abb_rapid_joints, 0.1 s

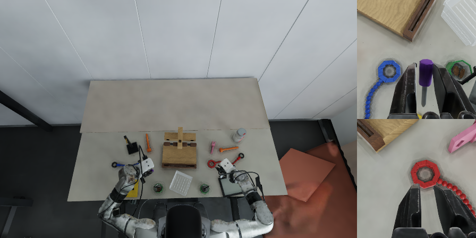R joints -44 -86 57 -2 68 12 26, 302 -198 56, 50 51 -70, 71 -70 -1, 14. L joints -36 71 -8 -23 -28 67 -65, 263 160 115, 24 -50 -83, -88 -48 4, 14. Camera 78 22 1104, 44 1 -90, 3 -100 1
T_ROB_R: MoveAbsJ [-43.8,-86.1,56.8,-1.9,68.0,12.2,26.2], vmax, fine, tool0;
T_ROB_R: g_MoveTo 14.5;
T_ROB_L: MoveAbsJ [-35.9,70.8,-8.5,-22.9,-28.5,66.6,-65.1], vmax, fine, tool0;
T_ROB_L: g_MoveTo 13.7;

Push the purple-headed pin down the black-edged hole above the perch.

T_ROB_R: g_MoveTo 15.0;
T_ROB_L: MoveAbsJ [-34.7,70.1,4.9,-22.0,-33.3,64.6,-66.2], vmax, fine, tool0;
T_ROB_L: g_MoveTo 0.3;
